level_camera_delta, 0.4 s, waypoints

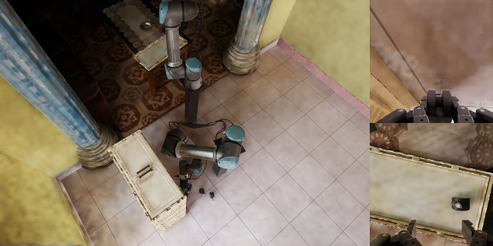R -140 1481 1652, -1 100 -1, 55 1 84, 72. L 1 2119 384, 5 70 -71, 93 22 29, 37. Camera 2162, 0 89 46, 100 0 0

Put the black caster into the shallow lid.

R500500500500500500499 L499456502500500500464
